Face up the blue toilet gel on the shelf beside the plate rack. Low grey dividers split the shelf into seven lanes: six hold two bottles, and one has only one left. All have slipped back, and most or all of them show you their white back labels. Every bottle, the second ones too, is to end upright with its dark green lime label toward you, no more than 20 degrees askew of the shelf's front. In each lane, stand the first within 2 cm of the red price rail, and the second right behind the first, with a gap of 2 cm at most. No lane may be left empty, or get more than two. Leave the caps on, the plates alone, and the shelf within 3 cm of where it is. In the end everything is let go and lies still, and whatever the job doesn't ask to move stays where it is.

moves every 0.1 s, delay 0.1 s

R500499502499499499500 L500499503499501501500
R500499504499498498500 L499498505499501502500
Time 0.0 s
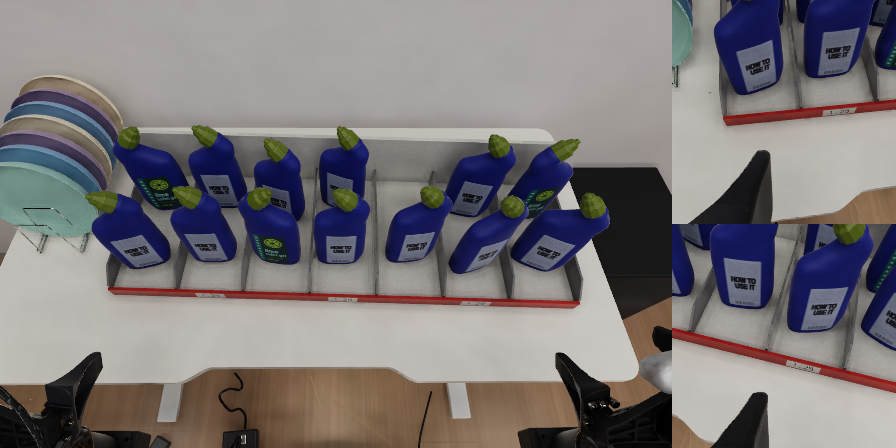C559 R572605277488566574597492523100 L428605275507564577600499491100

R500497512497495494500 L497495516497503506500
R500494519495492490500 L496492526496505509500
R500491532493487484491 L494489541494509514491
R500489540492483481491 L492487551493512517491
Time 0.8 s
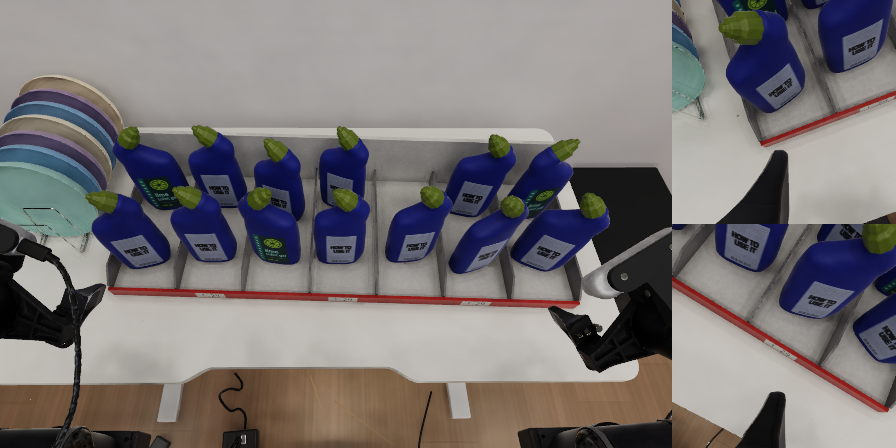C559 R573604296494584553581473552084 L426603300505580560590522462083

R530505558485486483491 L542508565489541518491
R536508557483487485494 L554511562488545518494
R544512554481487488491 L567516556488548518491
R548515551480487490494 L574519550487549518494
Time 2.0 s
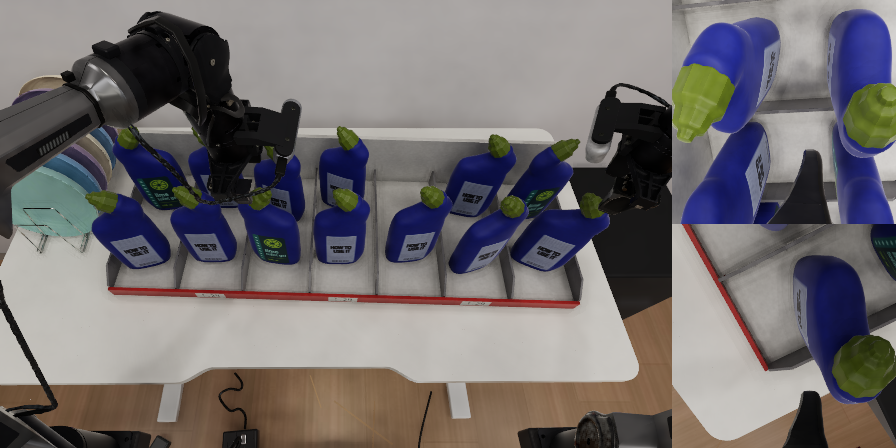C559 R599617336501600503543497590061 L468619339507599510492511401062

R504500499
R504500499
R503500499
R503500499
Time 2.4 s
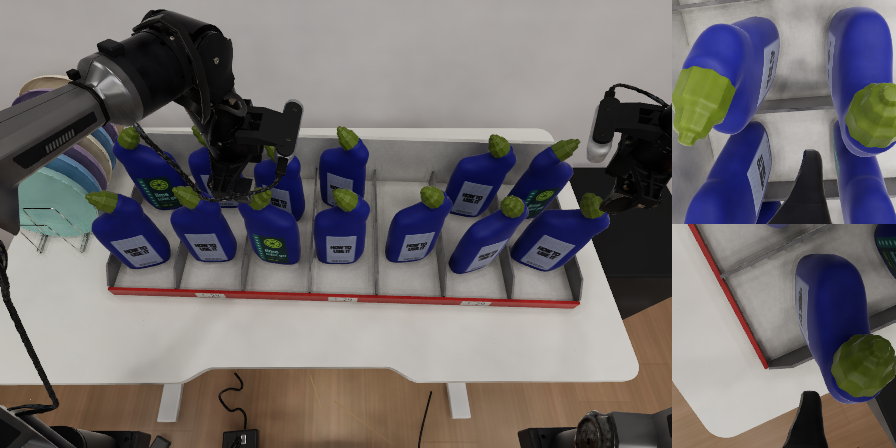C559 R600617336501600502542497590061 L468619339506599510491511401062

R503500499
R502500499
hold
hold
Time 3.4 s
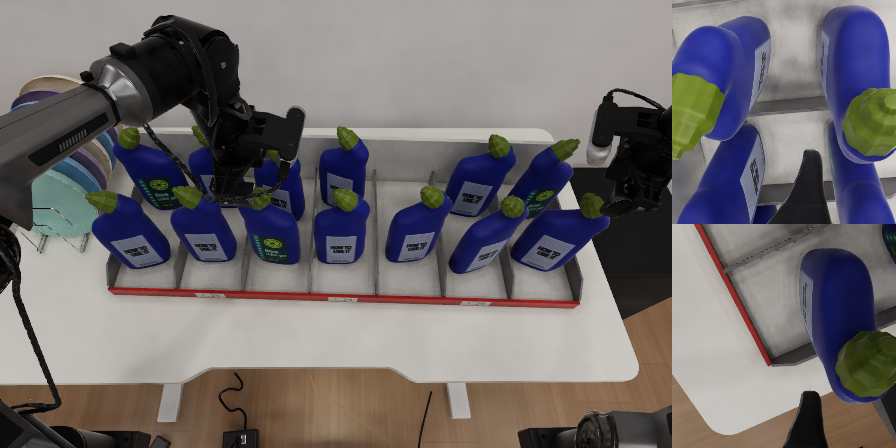C559 R601622336501600499542500591061 L468624338504600505490506401062

R501547501 L500547500495500503500
R500541501 L500542500
R499526502501500500494 L500527501500500500493
R499515502501500500494 L500515502501499500493
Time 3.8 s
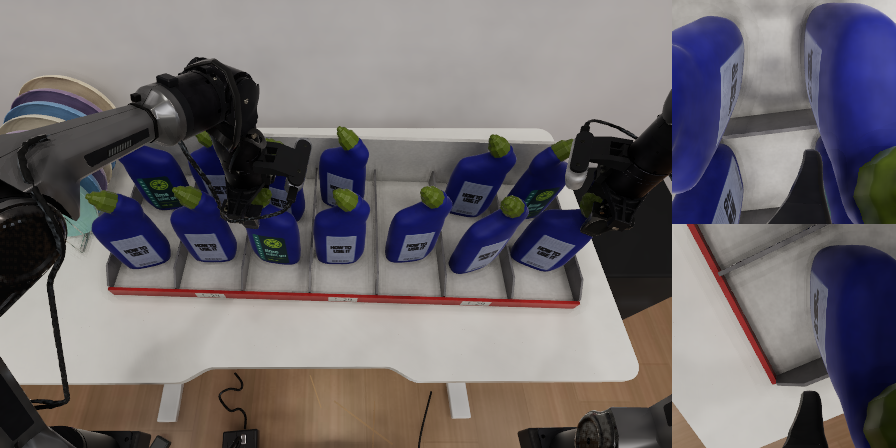C559 R601635336501600497543503590059 L468638337500600500490500401059

R498508501501500500460 L500507502501499500460
R498505500500500500460 L499503501501499500460
R497504499500500500460 L499503501501500500460
R497504499500500500467 L499503500500500500466
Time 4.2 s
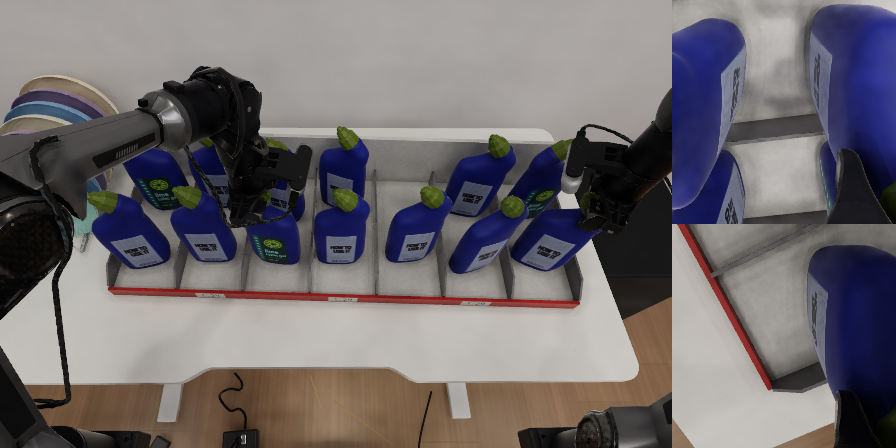C559 R602636336501600497543502590034 L468639338500600500490500401034

R497503499500500500467 L499503500500500500467
R497504499500500500467 L499503500500500500467
R498496498 L500495499501499499490
R499488498 L501486499
R499486496 L501485497
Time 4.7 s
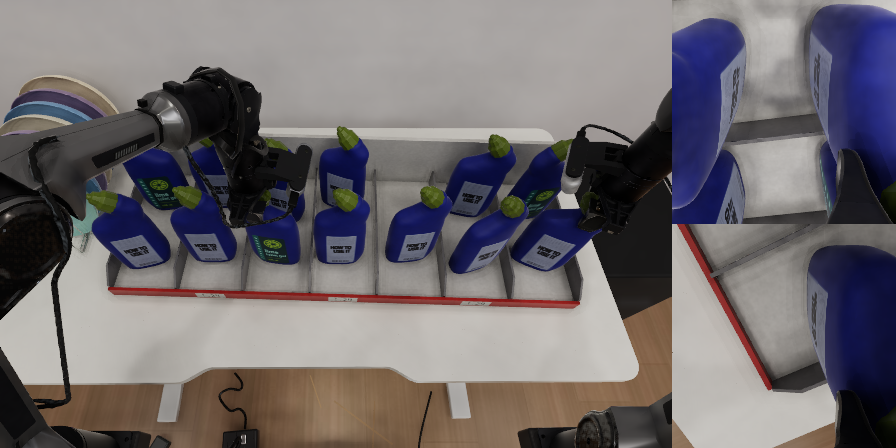C559 R602636336501600497543502590034 L468639338501600501490501401034

R499484495 L502483495
R498484495 L502484496
R498485498 L502484497
R499485501503500499490 L501484498
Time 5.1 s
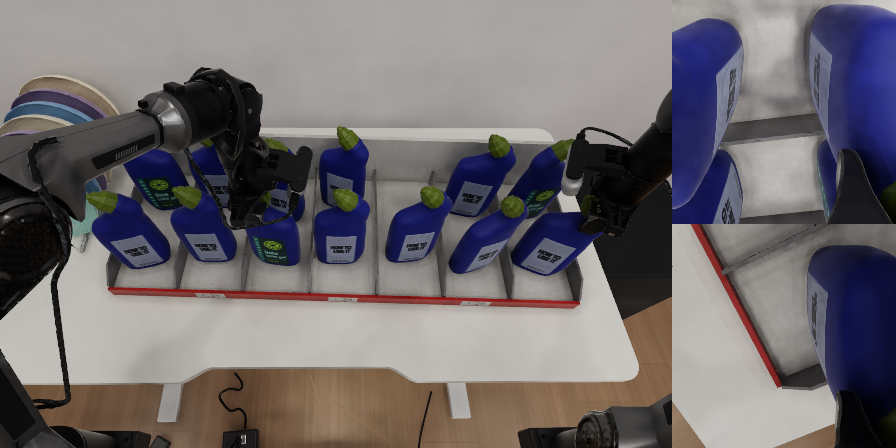C559 R601636334500600494543505590034 L468639337500600500490500401034

R500485503504500499490 L501484499
R500485503504500499490 L502484500
R500485504504500499490 L502484500
R500487504504500499490 L502485501
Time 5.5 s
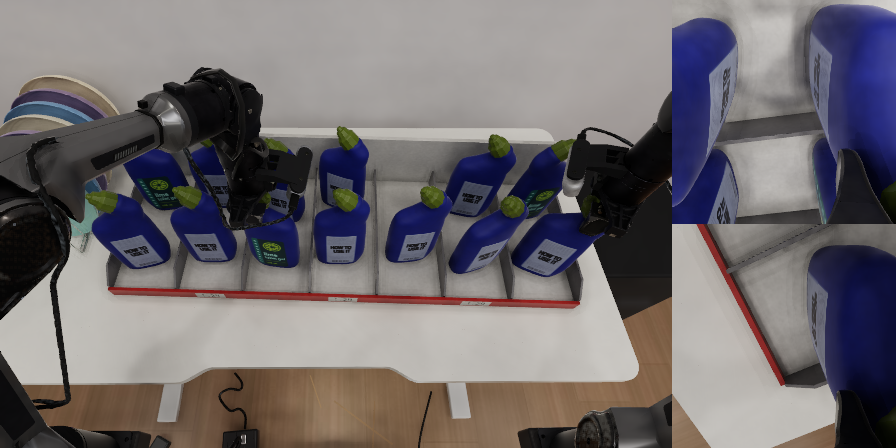C559 R601635334501600496543503590034 L468638336499600499490499401034

R500491503 L502488503
R500495503 L503492504
R500497503 L502496504
R500498502 L501499502
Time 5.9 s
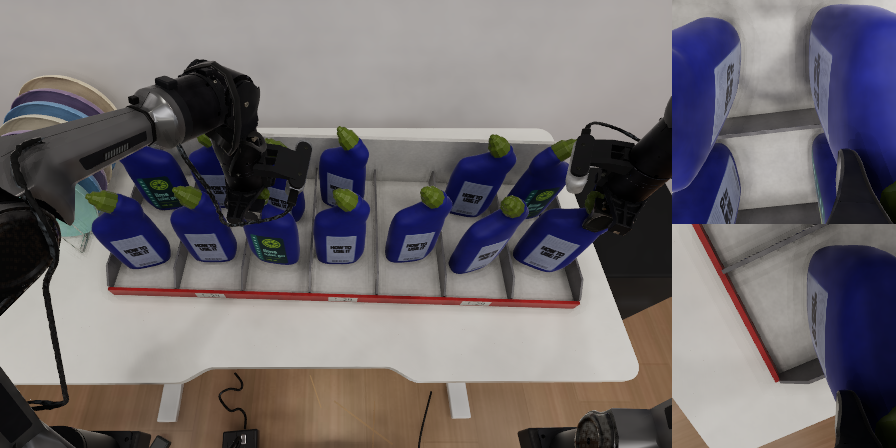C559 R601633334501600497543502590034 L468635336500600501490501400034

R500499502
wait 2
R500499499500508500490 L501500500
R500499497500516501490 L501499499
R498500492500538501490 L501500497499499500490
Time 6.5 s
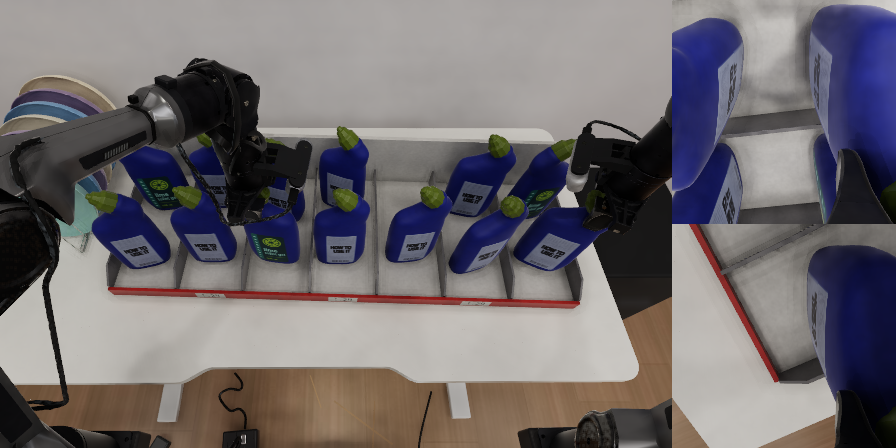C559 R601632334501600498548501588034 L468635336500600501490501400034

R496501487500555502490 L502500494499498500490
R493503482500567502490 L501501491498497500490
R491505480500572502490 L501501488498497500490
R490505482501574502490 L500502485498497500490
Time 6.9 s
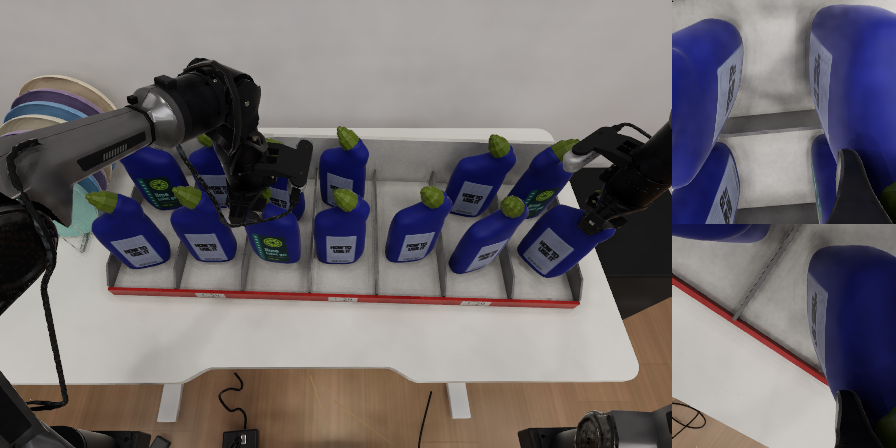C559 R600632329498600497592503539034 L469634335501600501493501400034

R491504485501574501490 L500503484498497500490
R491504489501574501490 L500503485499497500490
R492504491501574501490 L500503486499496499490
R493504493501574501490 L501503487499496499490
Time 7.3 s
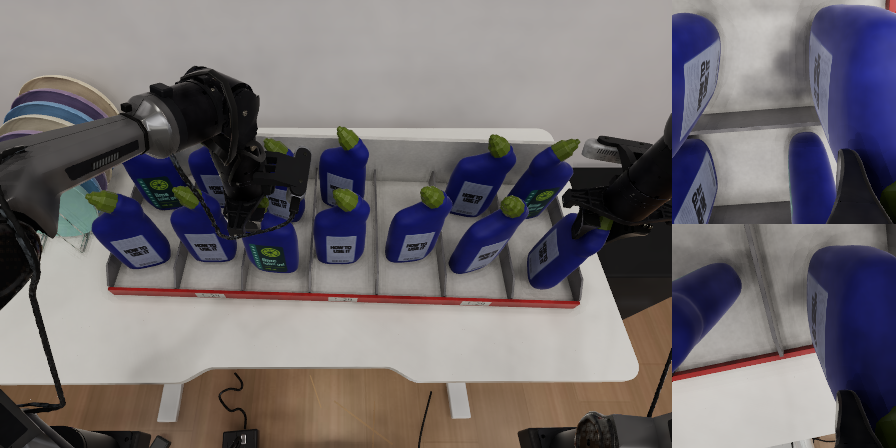C559 R596632323496600498591503458034 L468634330500600500496500400034

R494504495501574501490 L501503488499496499490
R495504496501573501490 L502503488499497499490
R497504497500571500490 L502503488499497499490
R499506497500555500490 L502505490
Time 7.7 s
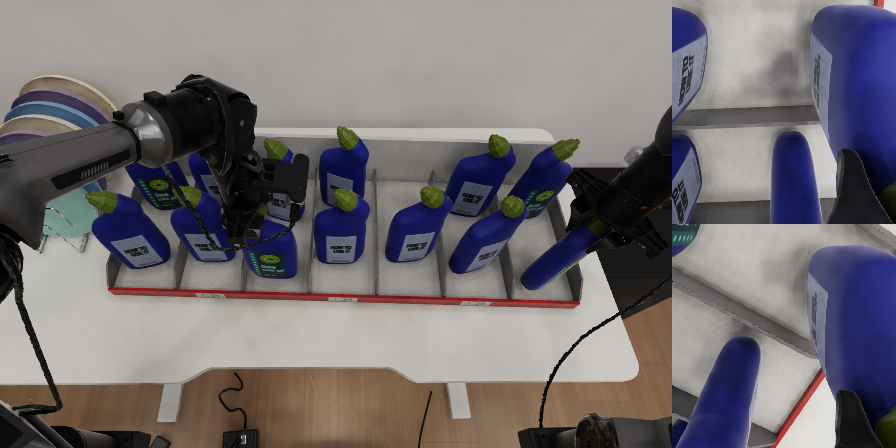C559 R592631322496600501530502405034 L468634327500600500499500400034

R501507497500540500490 L501507492
R502511497499521500490 L501510495
R502515497499509499490 L501513496
R502513497 L502510497
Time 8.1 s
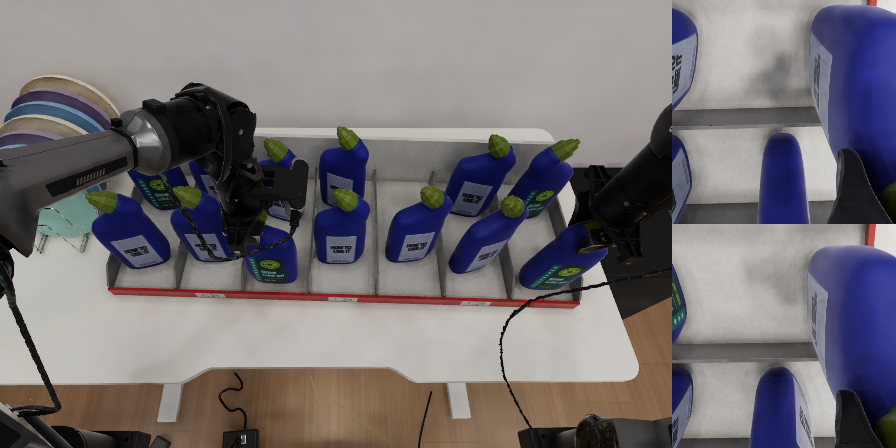C559 R592632322497600503496503400034 L468636326500600500500500400034

R501512497 L502508497
R501509496 L502506497
R501509496 L501506497
R502509496 L501506497
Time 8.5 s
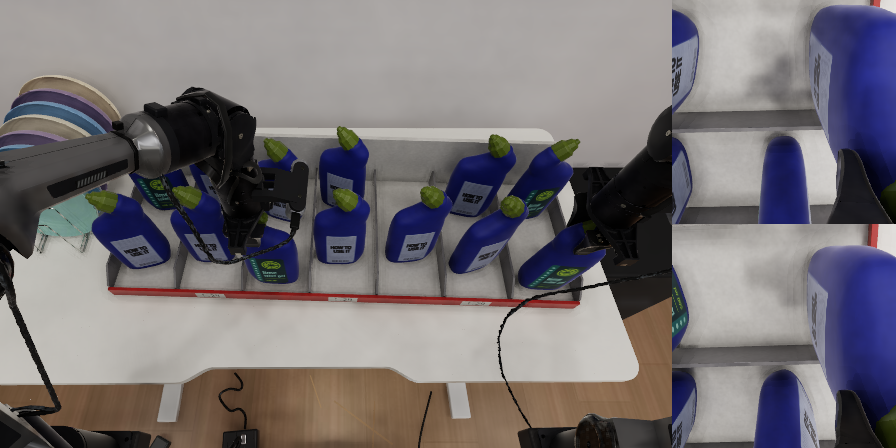C559 R592633322498600504495503400034 L468636326501600500500500400034

R502509496 L501506497
R502507497 L501505497
R501504498 L501504498
L500503499
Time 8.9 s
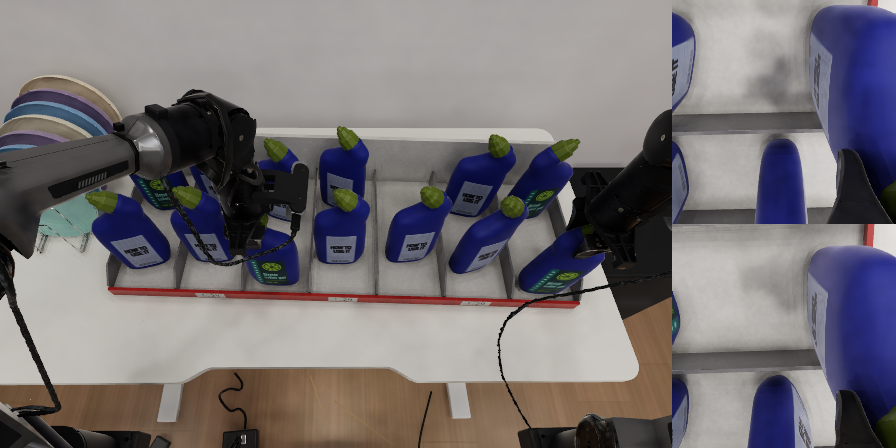C559 R592635321498600502496502400034 L468637325501600500501500400034

hold
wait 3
R500503499 L500503500
R501506499 L500507500
R501505500500500500517 L500506500500499501517
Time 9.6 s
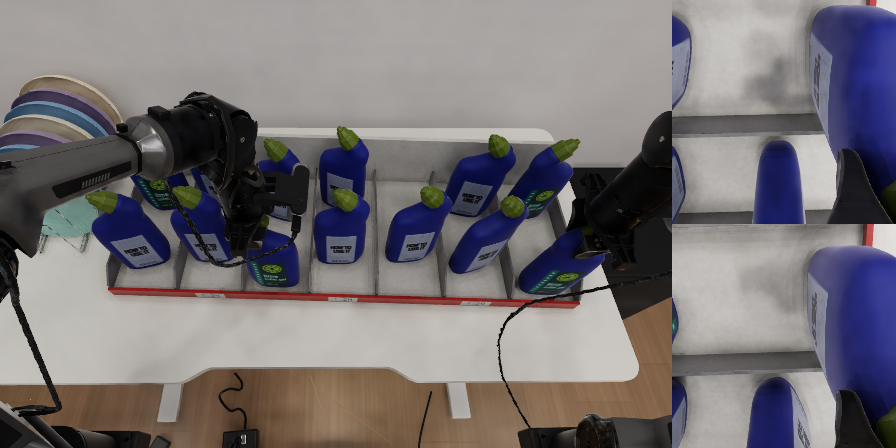C559 R592636321498600502496502400033 L468638325501600499501499400034

R500503500500500500517 L500504500500499501517
R500501500500500500514 L500501500500499500514
hold
L499503499
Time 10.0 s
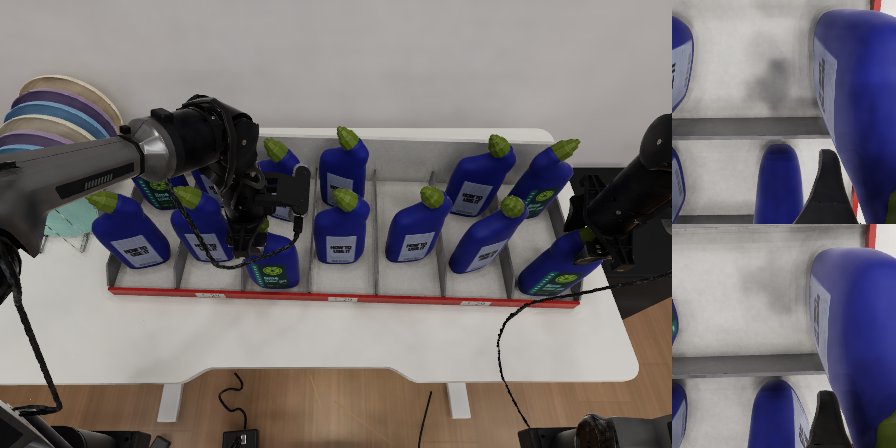C559 R592636321499600502496502400049 L469639325501600500502500400049

L498503499
L498503499
R500494499 L498496498
R499487498 L498489498498501502500
R499470499499500500506 L498471498499501501507
R499457497498500500506 L498456497499500501507
R499454498498500500509 L498452498502501499510
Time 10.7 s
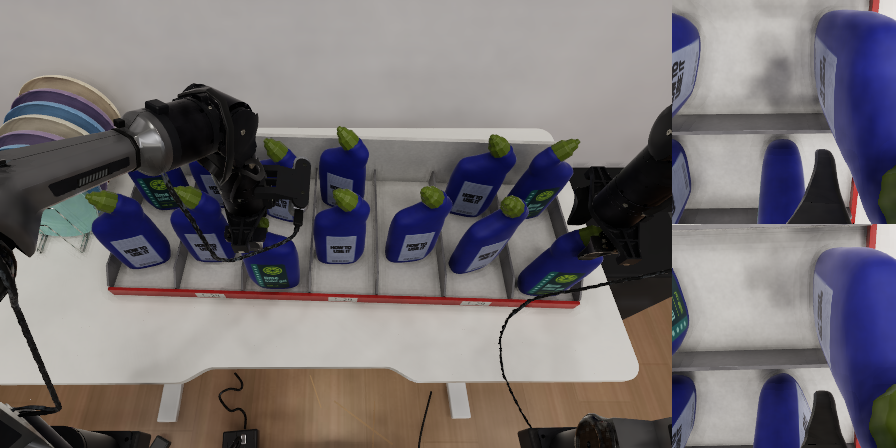C559 R593629322499600503496503400054 L469632326502600500502500400056

R499457499499499500506 L498455500505502498507
R500469518502497500500 L502467517507506498500
R501478538504494499500 L505477533509510498500
R501488557506492499500 L507486550510513499500
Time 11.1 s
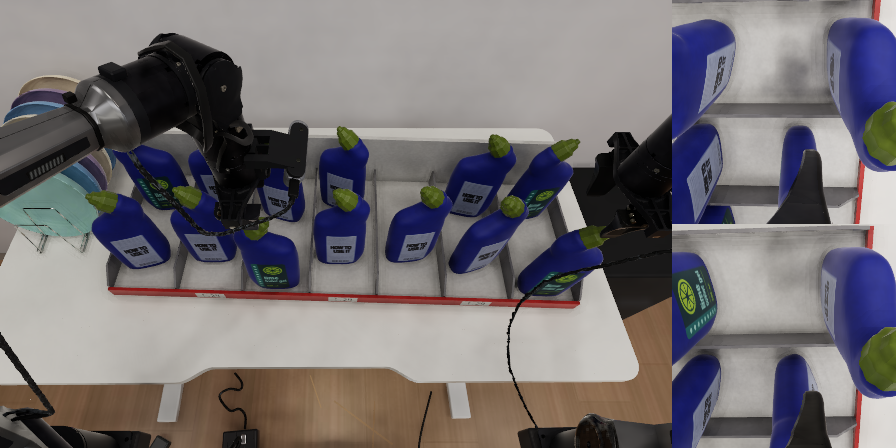C559 R593616329500600508497508400060 L472618331507599509498509400062

R500496567506490499500 L507495559510514501500
R501501570506489499500 L507501563510514502500
R500504571506489499500 L507504563510515503500
R500505556505491499500 L504505550508513503500
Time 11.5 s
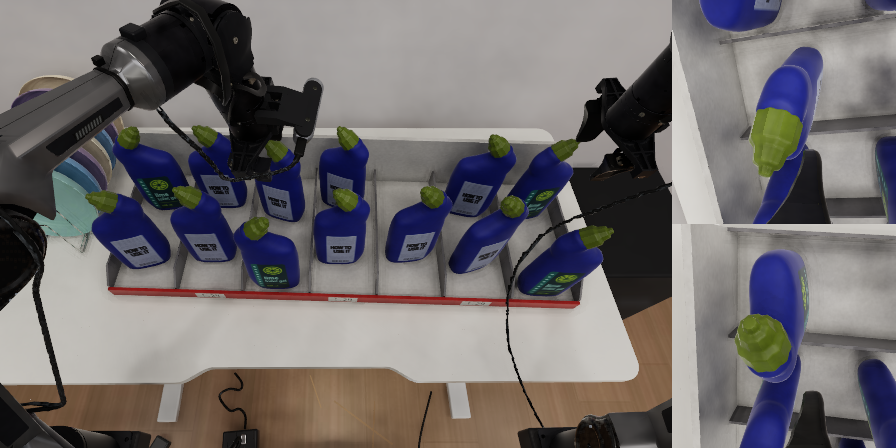C559 R594614353501598518507518402060 L476616352511597520483521404062

R498506540503492499500 L501505538506511504500
R497505520501495500500 L498505520503506503500
R497504508499496500500 L496504509501503503500
R497504502498498501500 L494504502499501503500
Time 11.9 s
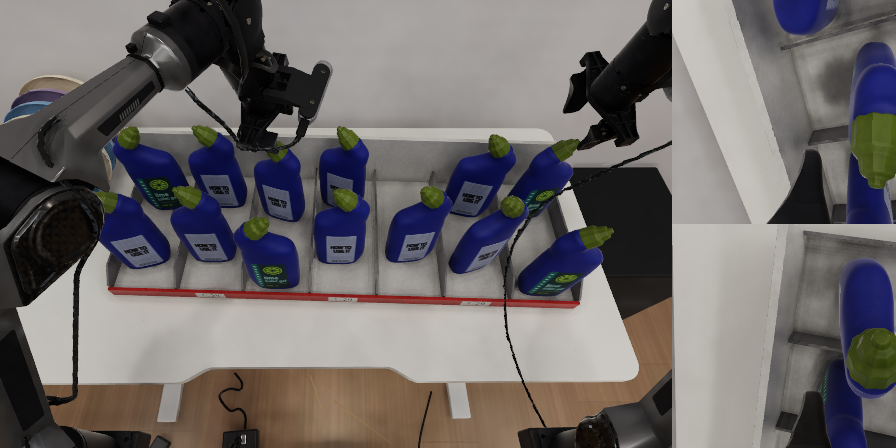C559 R595615363502598522513522403060 L477617361512596524474527407062

R497504500 L494504502
R498504499 L494504501
R497504499 L494505501
R498503499 L495504501
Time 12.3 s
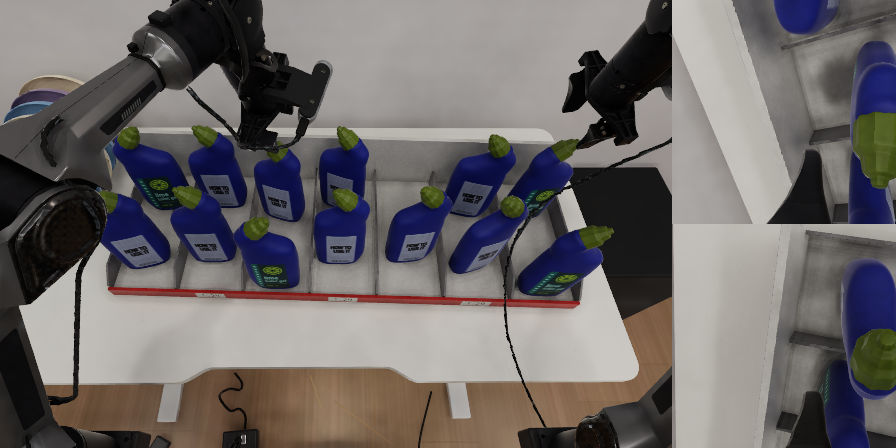C559 R595616363501598521513520403060 L477617361512597523474526407062

R498502499 L497502501
hold
hold
hold
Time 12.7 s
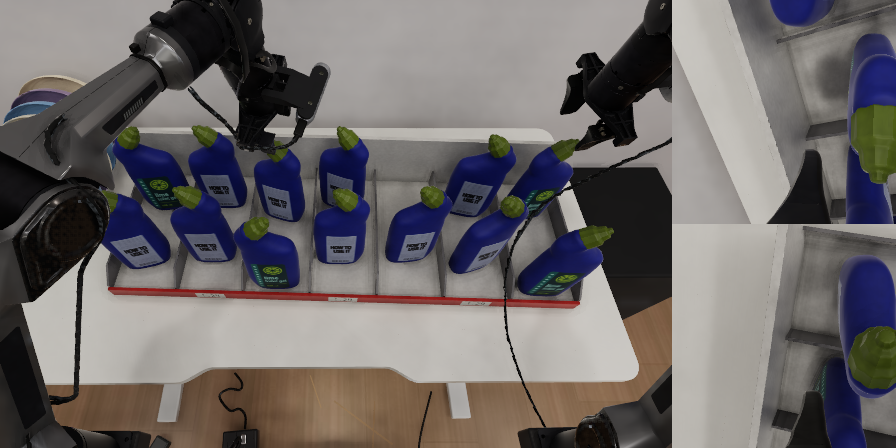C559 R594616363501598520514520403060 L476618361510597523474525407062

hold
R500507500499499500500 L500510500498500501500
R500514500497499500500 L501521501496500502500
R500528499493499501500 L501538502493500503500
R499541497490499501500 L501549503491500504500
